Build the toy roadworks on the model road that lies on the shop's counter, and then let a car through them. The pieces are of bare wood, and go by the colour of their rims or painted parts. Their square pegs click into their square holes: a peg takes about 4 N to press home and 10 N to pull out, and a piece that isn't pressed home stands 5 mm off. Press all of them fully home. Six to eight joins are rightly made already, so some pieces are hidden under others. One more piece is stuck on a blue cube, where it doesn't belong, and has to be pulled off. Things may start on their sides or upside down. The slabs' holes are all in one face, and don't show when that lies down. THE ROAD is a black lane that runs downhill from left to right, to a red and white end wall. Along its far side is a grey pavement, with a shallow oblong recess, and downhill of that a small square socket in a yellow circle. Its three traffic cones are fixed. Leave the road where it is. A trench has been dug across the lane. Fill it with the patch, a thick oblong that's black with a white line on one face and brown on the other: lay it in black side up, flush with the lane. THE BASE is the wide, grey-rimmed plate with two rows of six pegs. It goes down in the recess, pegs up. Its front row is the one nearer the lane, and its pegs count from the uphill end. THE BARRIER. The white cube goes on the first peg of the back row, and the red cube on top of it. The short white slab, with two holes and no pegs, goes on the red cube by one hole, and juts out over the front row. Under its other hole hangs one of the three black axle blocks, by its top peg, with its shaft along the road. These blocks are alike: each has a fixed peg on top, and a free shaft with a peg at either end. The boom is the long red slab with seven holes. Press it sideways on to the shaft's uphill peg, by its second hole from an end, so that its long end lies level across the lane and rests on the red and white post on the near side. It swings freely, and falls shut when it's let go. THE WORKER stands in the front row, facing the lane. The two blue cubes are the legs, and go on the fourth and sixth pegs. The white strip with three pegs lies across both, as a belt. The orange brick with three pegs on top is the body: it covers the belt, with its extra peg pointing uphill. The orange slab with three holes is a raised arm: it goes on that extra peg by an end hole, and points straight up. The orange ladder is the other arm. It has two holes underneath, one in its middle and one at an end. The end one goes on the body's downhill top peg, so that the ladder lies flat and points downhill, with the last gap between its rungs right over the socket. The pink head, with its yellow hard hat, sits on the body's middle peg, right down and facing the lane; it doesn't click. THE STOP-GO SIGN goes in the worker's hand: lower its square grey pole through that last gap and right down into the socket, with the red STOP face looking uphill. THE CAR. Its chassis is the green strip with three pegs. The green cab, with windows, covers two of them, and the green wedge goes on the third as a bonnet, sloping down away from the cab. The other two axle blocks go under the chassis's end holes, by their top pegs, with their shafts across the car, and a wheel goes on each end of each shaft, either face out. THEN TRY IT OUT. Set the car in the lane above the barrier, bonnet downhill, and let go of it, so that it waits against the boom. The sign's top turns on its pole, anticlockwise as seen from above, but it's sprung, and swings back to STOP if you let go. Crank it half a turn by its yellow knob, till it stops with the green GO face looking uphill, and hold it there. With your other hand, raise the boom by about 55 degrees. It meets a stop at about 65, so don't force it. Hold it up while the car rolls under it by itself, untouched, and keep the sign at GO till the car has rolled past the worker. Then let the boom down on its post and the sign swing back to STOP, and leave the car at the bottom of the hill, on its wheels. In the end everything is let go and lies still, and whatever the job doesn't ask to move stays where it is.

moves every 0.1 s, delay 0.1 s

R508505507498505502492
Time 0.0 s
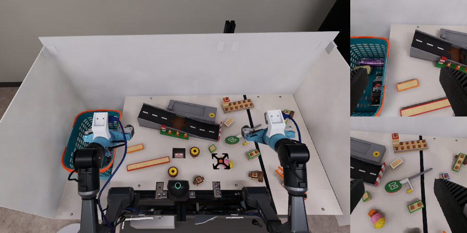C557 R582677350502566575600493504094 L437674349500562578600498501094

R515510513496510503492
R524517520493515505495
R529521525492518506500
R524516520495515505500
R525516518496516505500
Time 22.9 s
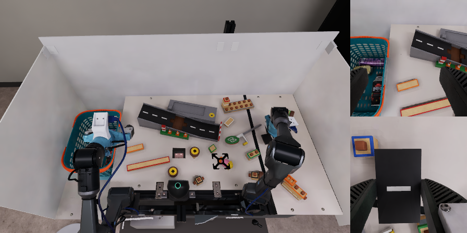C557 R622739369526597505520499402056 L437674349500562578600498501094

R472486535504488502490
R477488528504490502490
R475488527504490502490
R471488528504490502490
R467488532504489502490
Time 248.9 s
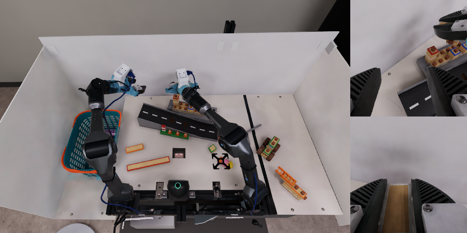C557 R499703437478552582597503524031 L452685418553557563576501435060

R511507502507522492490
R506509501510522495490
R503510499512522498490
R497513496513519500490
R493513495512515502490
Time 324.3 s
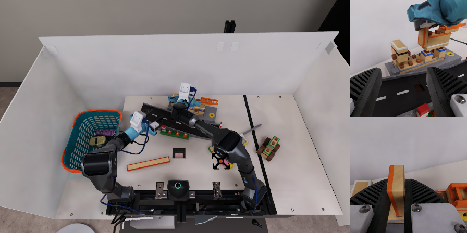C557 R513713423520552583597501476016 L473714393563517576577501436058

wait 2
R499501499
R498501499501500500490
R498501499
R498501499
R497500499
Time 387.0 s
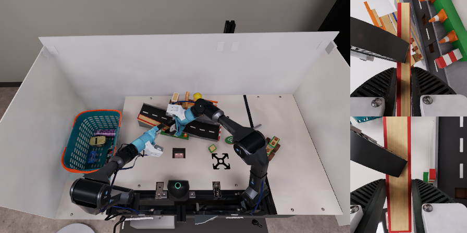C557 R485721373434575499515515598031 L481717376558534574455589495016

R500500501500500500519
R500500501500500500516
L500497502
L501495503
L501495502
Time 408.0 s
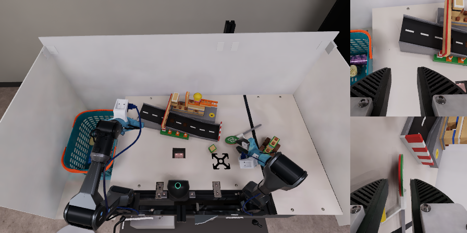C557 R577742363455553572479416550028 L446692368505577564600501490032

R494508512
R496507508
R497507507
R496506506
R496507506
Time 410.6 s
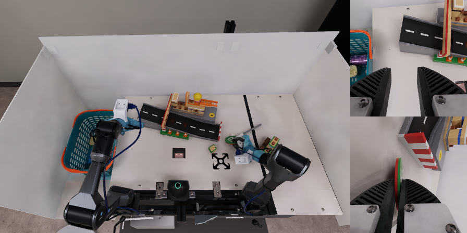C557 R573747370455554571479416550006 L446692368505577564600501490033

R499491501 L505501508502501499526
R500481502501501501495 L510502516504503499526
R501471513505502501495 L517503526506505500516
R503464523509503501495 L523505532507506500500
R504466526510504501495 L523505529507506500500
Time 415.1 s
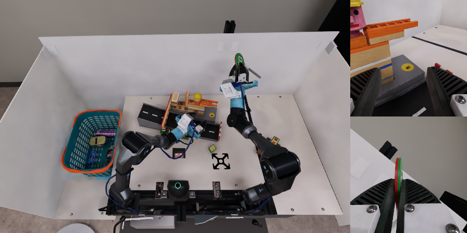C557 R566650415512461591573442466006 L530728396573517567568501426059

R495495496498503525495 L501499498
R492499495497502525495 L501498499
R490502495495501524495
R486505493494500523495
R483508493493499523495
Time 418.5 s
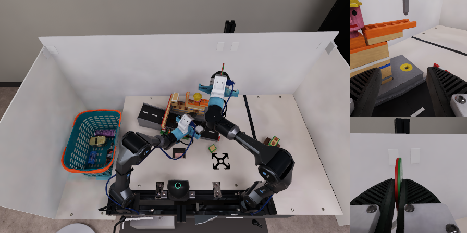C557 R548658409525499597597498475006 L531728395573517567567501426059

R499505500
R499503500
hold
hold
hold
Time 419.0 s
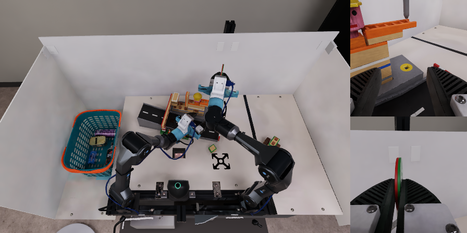C557 R548660409524500597597498476006 L531728395573517567567501426059

hold
hold
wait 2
R501507500
R501514500
R500519500
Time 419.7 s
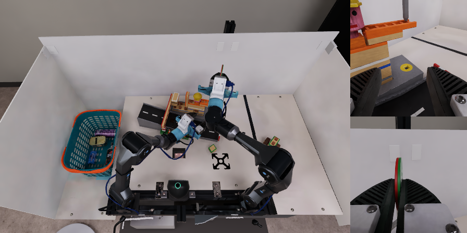C557 R548662409524501597597499476006 L531728395573517567567501426059

R500519500
R500519501
R501520501
R501522501
R501523502
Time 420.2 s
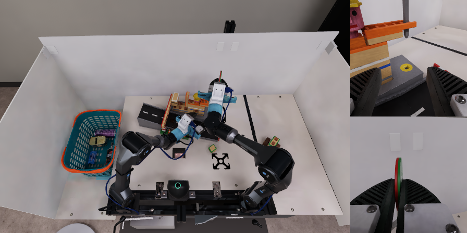C557 R548670408522501597598500478006 L531728395573517567567501426059

R502524502
R502523502
R502523502
R503521502
R503515502
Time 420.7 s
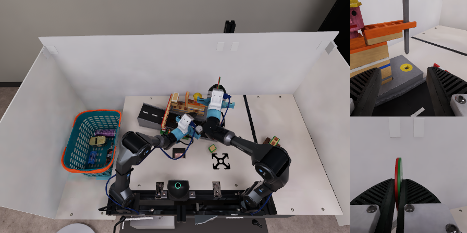C557 R548679408522502598598499478006 L531728395573517567567501426059

R503512502
R503510502502502499495
R503511502502502499495
R503509501
R503509501
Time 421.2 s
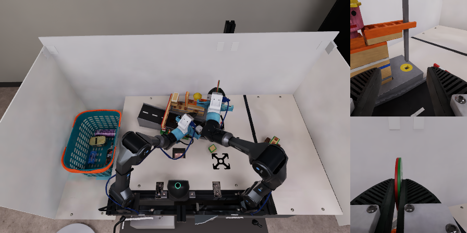C557 R548684408522501598598500478006 L531728395573517567567501426059

R503508501
R503509502
R503508502
R503505501
R503502501
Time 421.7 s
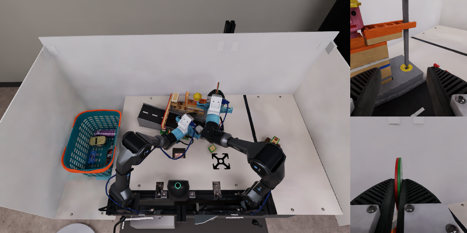C557 R548688408522501598598500478006 L531728395573517567567501426059

R503500501
R503500501
R503500501
R503500501
R503499501
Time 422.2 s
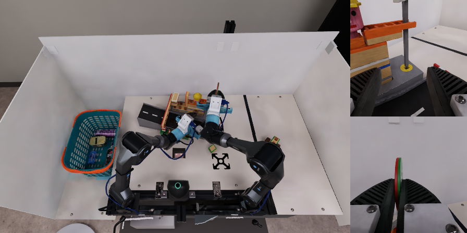C557 R548688409523501597597500477006 L531728395573517567567501426059

R502499500
R502499500
hold
hold
hold
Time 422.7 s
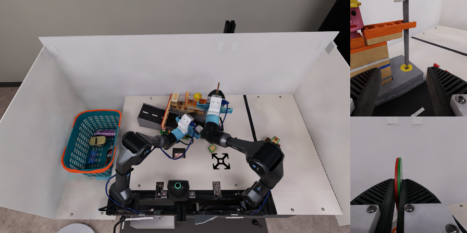C557 R548688409524500597597499476006 L531728395573517567567501426059

hold
R500503500
R500507500
R500510500
R500511500
R500511500
R500511500
R500508500
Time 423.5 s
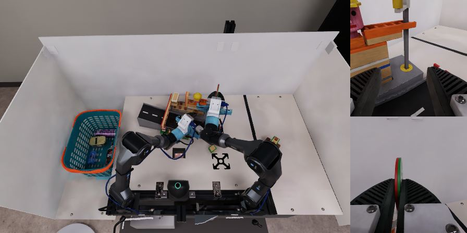C557 R548692409523500597597500477006 L531728395573517567567501426059

R500508500
R500507500
R500507500
R500507500
R501507500
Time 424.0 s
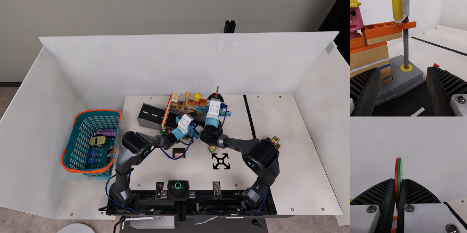C557 R548695409523500597597499477006 L531728395573517567567501426059

R501505499
R501503499
hold
hold
hold
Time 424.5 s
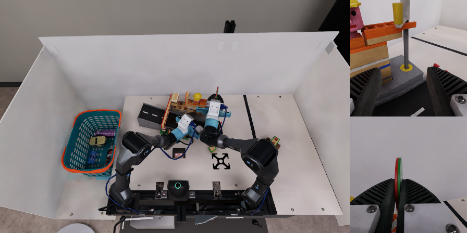C557 R548696409523500597597500477006 L531728395573517567567501426059

R500501500500500500519
R500501500500500500519
R500501500500500500514
R500502500
R499503500
R499502500
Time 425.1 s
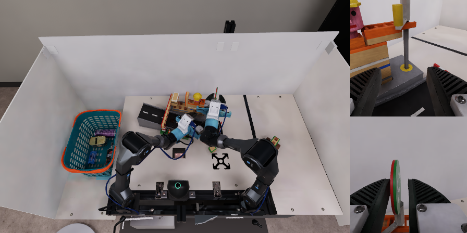C557 R548696409524499597597499476023 L531728395573517567567501426059

hold
hold
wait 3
R499491500500500500538
R499481500500500500538
R499467500500500501525
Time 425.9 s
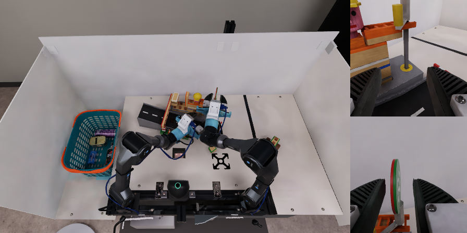C557 R548696409524499597597498476046 L531728395573517567567501426059

R499455500500500502506
R499457499
R486466502501493506500 L492503502498500507500
R472475505501486511500 L485507504497499514500
R461482505501481515500 L475507505496498520500
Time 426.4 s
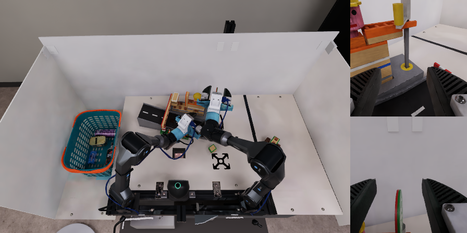C557 R547683409522499598598501478061 L530728395572520566568502426059

R457483504502480517500 L467505507496496523500
R458484502501480517500 L459501507495495522500
R460485500501481516500 L455498506495494521500
R468486499500485512500 L463498504495495516500
R472488497500487511500 L463495501495494514500
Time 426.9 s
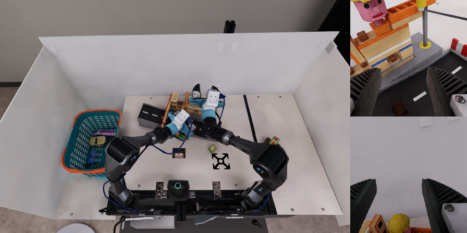C557 R531682411498503600598521501061 L516727397560543568568517429059

R473488496499487511500 L461493500495493512500
R472488495499486512500 L456490499495492512500
R471489494498486512500 L454488498494491511500
R472490493497486511500 L454487496494490510500
R473491492496487510500 L454486494493490509500
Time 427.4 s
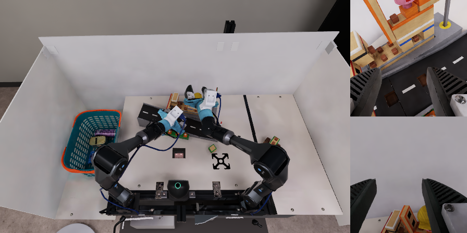C557 R521682410481506598593534516061 L501723395544556570572525435059

R481490494498491508500 L468491496495494506500
R482491493497491508500 L469491493495494504500
R480492491496490508500 L467490491494492504500
R476494489495488509500 L460487489494490505500
R482492492497491507500 L469491493495492503500
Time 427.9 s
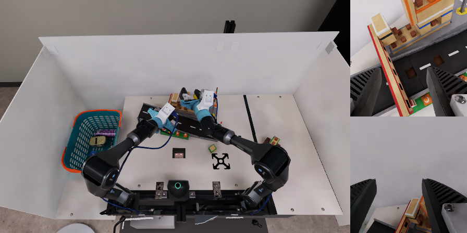C557 R512684407467512594586545525061 L487717392533564570576526441059

R483493491495491507500 L469490491495492502500
R483495490494491507500 L467488488495491502500
R480497487492490508500 L461485485494489502500
R485494490495492507500 L471490489496491501500
R486496489494492506500 L472490488495490500500
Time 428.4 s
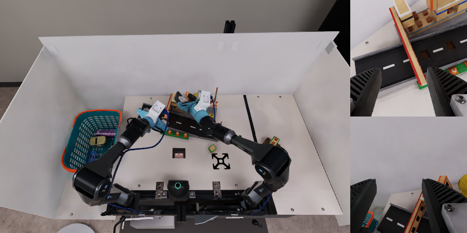C557 R505688403455518588579554529061 L474711387522569569582525448059

R485497488493492506500 L469489485495489499500
R484500486491491507500 L463485481494487499500
R488496489493494505500 L472489486496490499500
R489498488492494505500 L474489485495489497500
R489500486491494504500 L472487482495488496500
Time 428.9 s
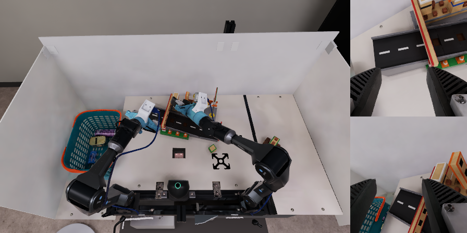C557 R499692398446526580573563528061 L463705381514573567588522458059

R488503484489493505500 L468484478494486495500
R488508481486493504500 L467481476494484492500
R489511478483494505500 L468480476494482490500
R492507482487495504500 L476485481496485492500
R494510481484497503500 L480485484497485491500
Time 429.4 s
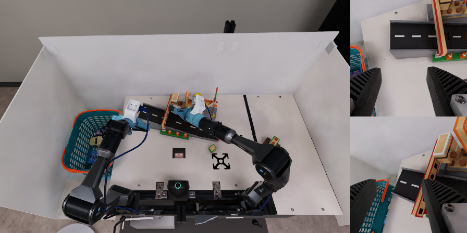C557 R495700391439539569569569521061 L451697372508575565596511475059

R496514479481498502500 L480484486497484490500
R501520476478500500500 L485488491498488492500
R505523475477501498500 L491495495498493495500
R509525475478503496500 L497501499499497498500
R511524475478504496500 L498502500
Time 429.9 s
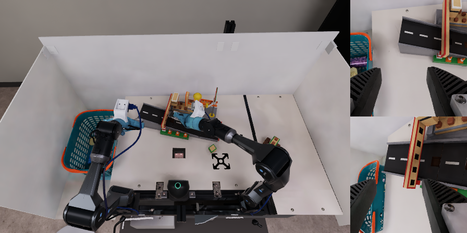C557 R495711382440558554570572500061 L446691368506576565599502489059

R515523477479506495500 L498502500
R517522478480507494500 L498502500
R521521480481510493500 L498502500
R524520482482511492500 L498502500
R527520483483512491500 L499502500
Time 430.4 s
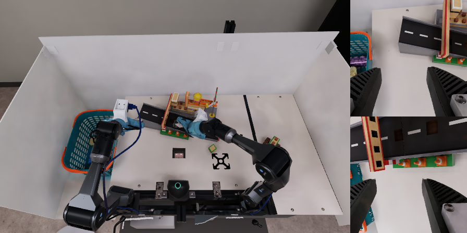C557 R503723373451578540574561472061 L446691368506576565599501490059

R529519483483513490500
R531518485485515489500
R533518486486516488500
R535517488487517487500
R536516488488517487500
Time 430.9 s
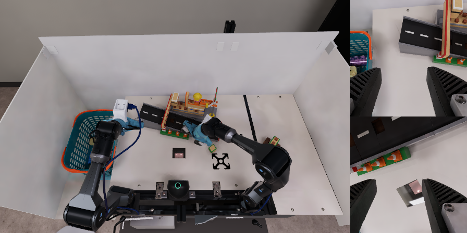C557 R516732366471591529574541446061 L446691368506576565600501491059

R536514488489518486500
R537513489490518486500
R538512489491519485500
R537510490493519486500
R526506493495513490500
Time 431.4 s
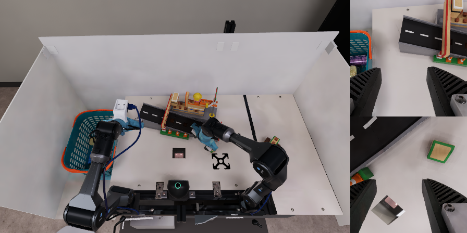C557 R530738362495598521564519426061 L446692368505576565600501491059

R523505494496512490500
R522506494496511490500
R523506494496511490500
R518504494497509492500
R514504495497507493500
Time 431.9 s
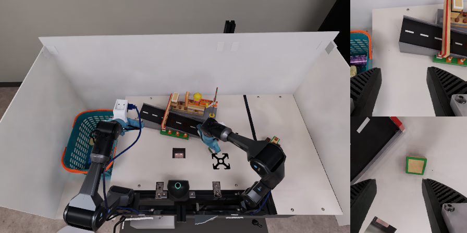C557 R538741361510598517553509416061 L446692368505576565600501491059

R512505495497505494500
R511506495497505494500
R510506495498504494500
R510506495497504494500
R511506494497504494500
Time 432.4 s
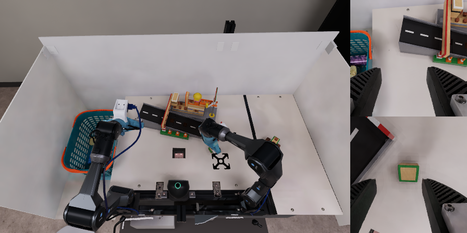C557 R542743360517597514548505412061 L446692368505576565600501491059

R509505494497503495500
R507503494498502496500
R506501495498501497500
R505500495498501497500
R504500495498501497500
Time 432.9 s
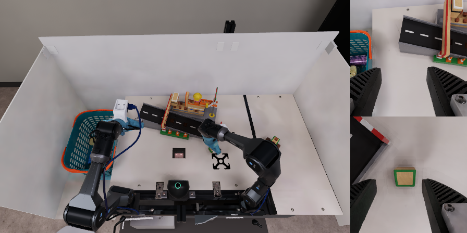C557 R543744360520597513546502411061 L446692368505576565600501491059

R504500495498501498500
R503500497
R502499499
hold
hold
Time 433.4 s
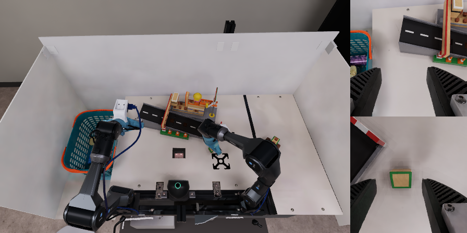C557 R544744359522597511545500411061 L446692368505576565600501491059

hold
R500507500
R501512500
R501516501
R499513503
R499511504
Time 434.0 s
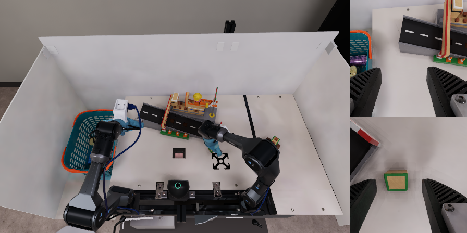C557 R545747358523597510545498411061 L446692368505576565600501491059

R499510504
R500510504
R500511504
R500511505
R500510505
